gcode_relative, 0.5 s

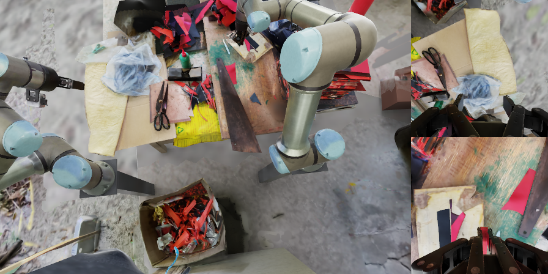R 588 -250 81, -2 -1 -100, -48 88 0, 11. L 298 432 315, 35 -11 -93, 31 95 0, 71. Camera -164 -9 1043, 28 -2 -96, -11 -99 -1

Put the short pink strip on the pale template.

T1 G91 G1 X26.5 Y-15.8 Z-46.3 A0.2 B0.2 C0.8 S0.0
T2 G91 G1 X0.0 Y0.0 Z0.0 A0.0 B0.0 C0.0 S71.9
